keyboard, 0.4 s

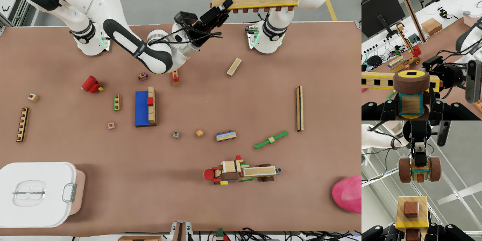R 153 442 571, 67 -73 14, -54 -61 -57, 33. L 145 377 639, -7 65 -75, -86 34 38, 43. Camera 933, -2 94 35, 100 2 0

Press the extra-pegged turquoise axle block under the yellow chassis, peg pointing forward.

R> x33 L> a1 f6 s6 x40
